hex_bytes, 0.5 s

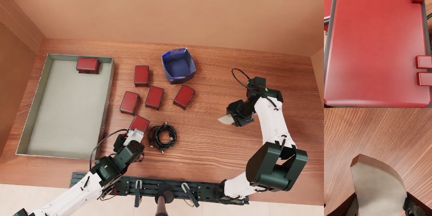R 322 791 226, -13 99 -2, 38 3 -92, 45. L -123 817 138, 10 75 65, 89 23 -40, 72. Camera 893, 1 94 33, 100 -1 0

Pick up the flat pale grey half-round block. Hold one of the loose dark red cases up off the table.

5AF74A71C86F8BA770FFF8C287F8108CB8919E2A87
